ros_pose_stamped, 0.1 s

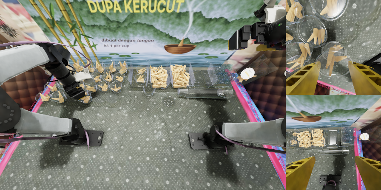R 275 -356 317, 50 -1 -86, -2 -100 0, 94. L 212 353 95, -1 0 -100, -77 -64 1, 63. Camera -82 5 557, 52 2 -85, 3 -100 -1
right_pose: {position: {x: 0.2749, y: -0.3565, z: 0.3173}, orientation: {x: 0.965, y: -0.008, z: 0.261, w: 0.004}}
right_gripper: {position: 0.0944}
left_pose: {position: {x: 0.2119, y: 0.3533, z: 0.0948}, orientation: {x: 0.906, y: -0.423, z: -0.004, w: 0.002}}
left_gripper: {position: 0.0635}

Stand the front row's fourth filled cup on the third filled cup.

right_pose: {position: {x: 0.2749, y: -0.3564, z: 0.3174}, orientation: {x: 0.965, y: -0.008, z: 0.261, w: 0.004}}
left_pose: {position: {x: 0.2131, y: 0.3534, z: 0.0916}, orientation: {x: 0.906, y: -0.422, z: -0.005, w: 0.005}}
left_gripper: {position: 0.0580}
